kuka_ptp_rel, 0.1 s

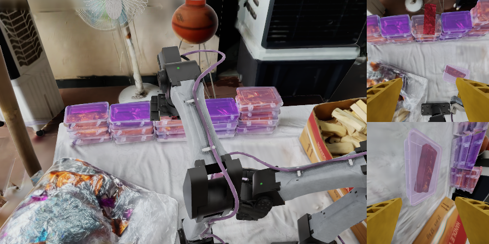R joints 76 70 37 -50 46 -8, 162 -3 97, 72 -9 -69, 68 -11 73, 93. L joints 12 76 94 -80 7 12, 279 201 310, 48 -1 -87, -2 -100 0, 93. Camera -354 219 855, 74 -4 -67, -5 -100 0

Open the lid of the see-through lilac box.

R: PTP_REL {A1 0.07, A2 0.22, A3 -0.03, A4 0.08, A5 0.11, A6 0.31}
